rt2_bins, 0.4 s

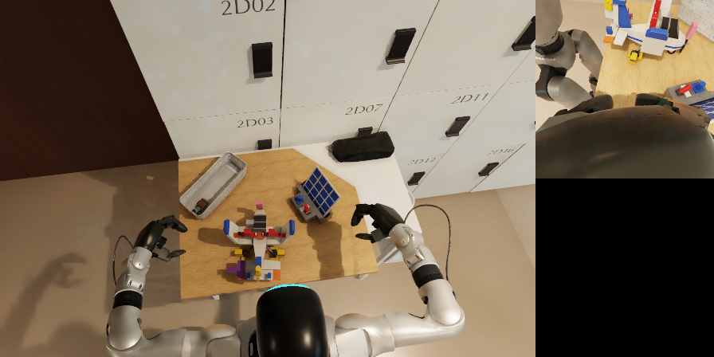R 278 -223 201, -11 76 -64, 98 17 3, 23, tips -29 68 130, -28 97 125, -56 43 54. L 282 252 194, 1 -77 -64, 100 1 1, 48, tips 9 55 131, 6 110 134, 43 42 58. Camera -32 39 1115, 47 -3 -88, -7 -100 0

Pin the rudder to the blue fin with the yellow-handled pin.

0 131 117 128 129 128 113 178 128 128 128 128 128 128 128 128 128 128 128 128 128 128 128 109 128 128 128 128 128 128 128 128 128
